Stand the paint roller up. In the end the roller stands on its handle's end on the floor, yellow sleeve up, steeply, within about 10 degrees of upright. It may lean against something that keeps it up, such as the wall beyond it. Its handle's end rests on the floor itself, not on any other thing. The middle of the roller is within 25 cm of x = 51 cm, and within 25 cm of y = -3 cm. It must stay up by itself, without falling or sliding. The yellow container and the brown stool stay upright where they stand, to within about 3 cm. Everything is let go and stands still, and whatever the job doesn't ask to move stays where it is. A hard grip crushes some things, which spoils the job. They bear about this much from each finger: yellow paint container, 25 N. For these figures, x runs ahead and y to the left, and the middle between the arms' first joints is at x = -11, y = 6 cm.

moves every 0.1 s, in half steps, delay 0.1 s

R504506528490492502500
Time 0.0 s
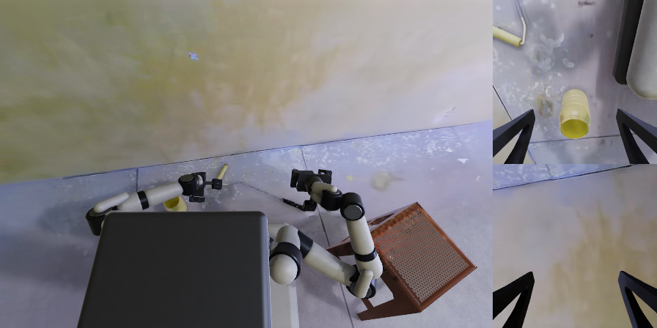C563 R552713353497563578400495501089e589727261 L443778357500600502502502400089e388691302

R510508557482484504500 L501504496
R510506557484484501500 L501504494
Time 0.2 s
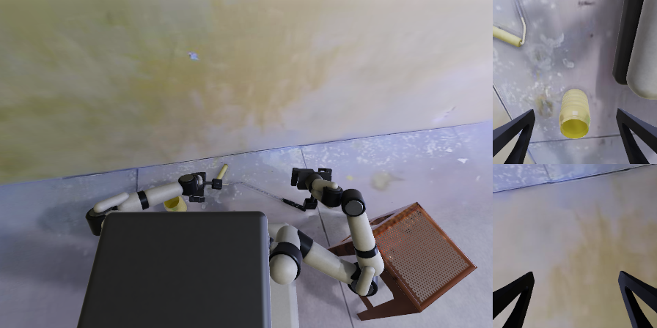C563 R552714356494567574400493498089e590725264 L443778357500600502502502400089e388691302

R504502554484484499493 L499502496
R508506564478484503493 L501502496
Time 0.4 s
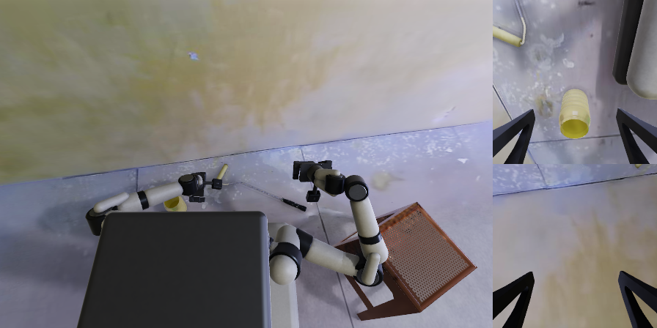C563 R553715362490571569401492493088e593720271 L443778357500600502502502400089e388691302

R509506559480486502500 L499504496
R504506556478486503495 L500502498
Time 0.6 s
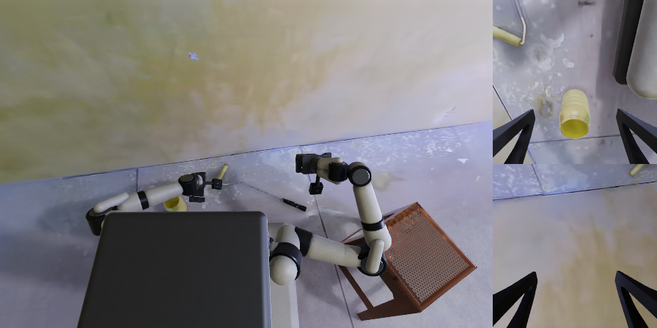C563 R554717368485577563401490489082e595715278 L443778357500600502502502400089e388691302

R507510562473486506495
R507508552479490505500
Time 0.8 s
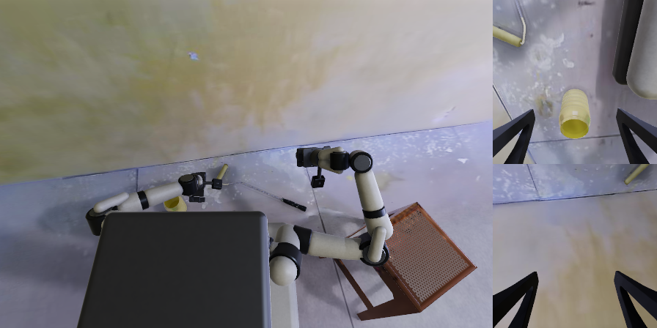C563 R555718374481581555402487485079e595709285 L443778357500600502502502400089e388691302

R506504548476494503495
R508508556469496507495e483414573
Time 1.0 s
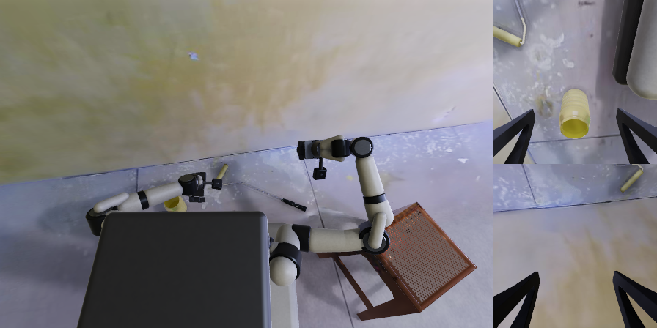C563 R556719379478585547403484483076e595703292 L443778357500600502502502400089e388691302

R514512554464504506492e475406573
R506494538468506505494
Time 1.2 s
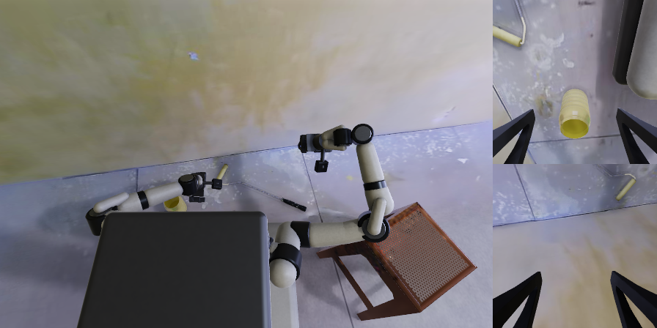C563 R558723385475590535403478487071e593696299 L442778357500600502502502400089e388691302

R505488523471514506492
R508504510470520504495
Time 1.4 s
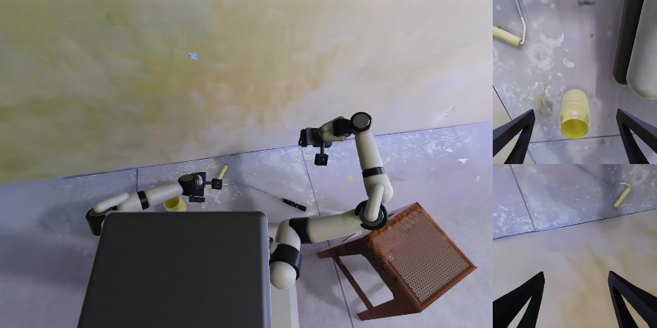C563 R558722388474593525404475493066e590687305 L442778357500600502502502400089e388691302

R506502499474524502493
R507500494476528501500
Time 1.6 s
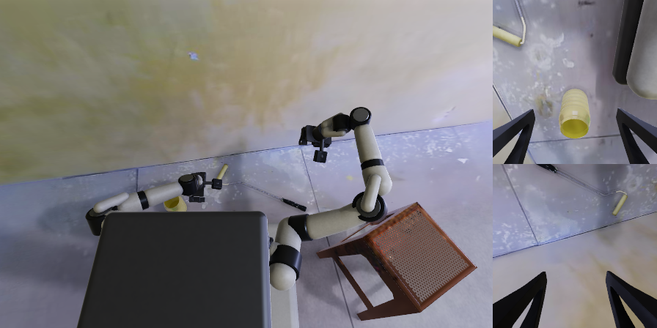C563 R558724388472595515404472503061e587681308 L442778357500600502502502400089e388691302

R503492485478528501494
R501496477477528499500
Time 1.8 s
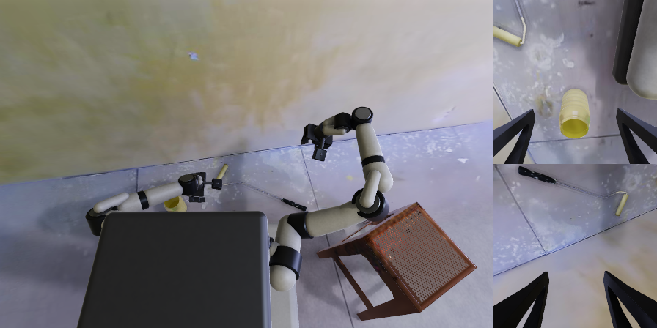C563 R559725387472596509406471516057e586676308 L442778357500600502502502400089e388691302

R502496473479530498495
R501494469481532498500
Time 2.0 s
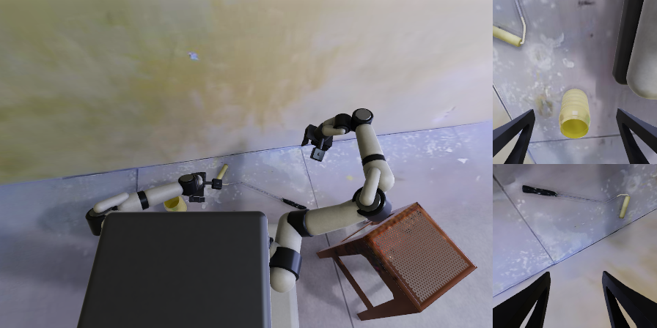C563 R559726384473596503408473528054e584671306 L442778357500600502502502400089e388691302

R503492467484530499495
R502490471485524499500
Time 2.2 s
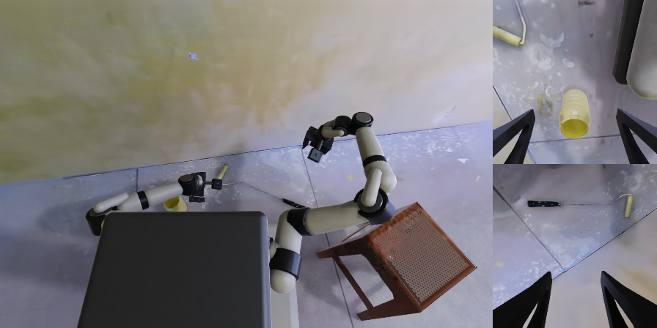C563 R559726380474596499412476541051e583667304 L442778357500600502502502400089e388691302

R502492479489520498500
R502496481491516498500
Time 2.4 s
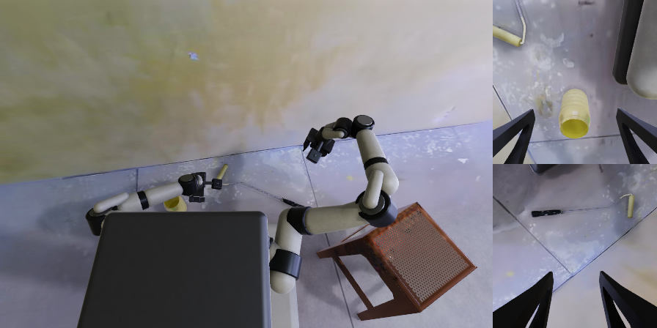C563 R559726377473596497416478549048e583663301 L442778357500600502502502400089e388691302

R501496484494514499500
R501494485494512499500
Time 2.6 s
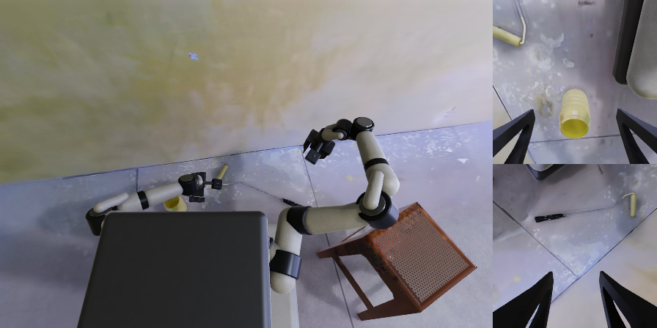C563 R559726375473596495418480554048e582661299 L442778357500600502502502400089e388691302

R501494487494510499500
R503498487493510497500
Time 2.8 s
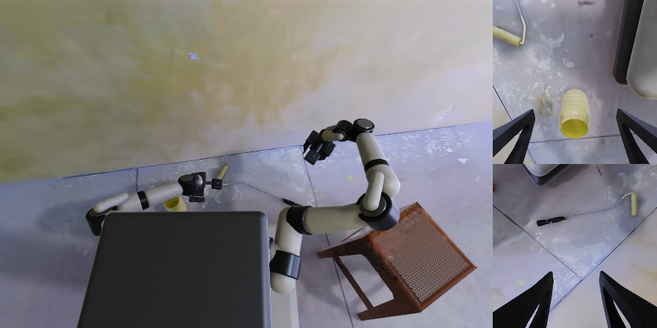C563 R559726374473596494420481557048e581659298 L442778357500600502502502400089e388691302

R503500487494512499500
R502498489496508499500
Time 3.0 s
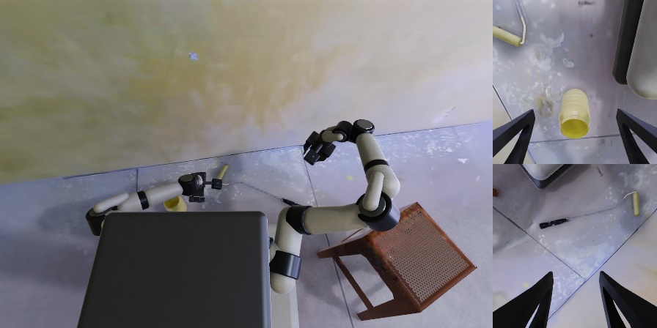C563 R559726373473596493422483561048e580658297 L442778357500600502502502400089e388691302

R502496498
R500496500
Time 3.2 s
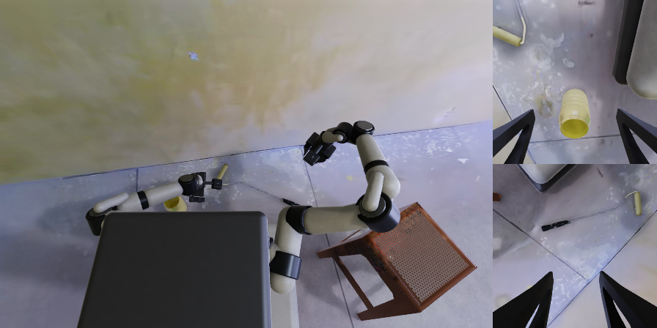C563 R559726372473596492424484562048e579657297 L442778357500600502502502400089e388691302

hold
hold
